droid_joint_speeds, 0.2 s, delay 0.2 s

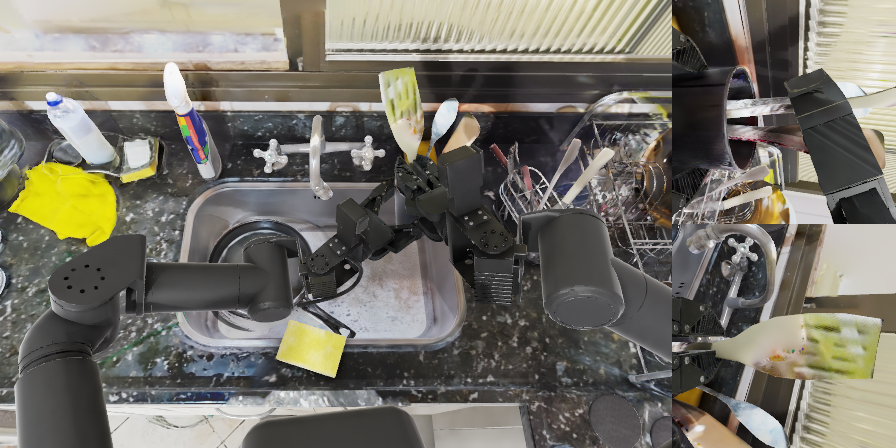R joints -69 -67 50 -136 -114 38 -56, 513 -139 436, 87 27 -42, 34 -93 10, 13. L joints -83 25 -110 -104 79 -23 31, 515 -178 337, 64 -76 -2, -76 -64 11, 73. Camera 124 -2 1015, 44 -2 -90, -2 -100 1

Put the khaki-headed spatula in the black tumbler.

[0.00, 0.02, 0.02, -0.03, 0.02, -0.01, -0.08, 0.76, 0.00, 0.00, 0.00, 0.00, 0.00, 0.00, 0.00, 0.53]
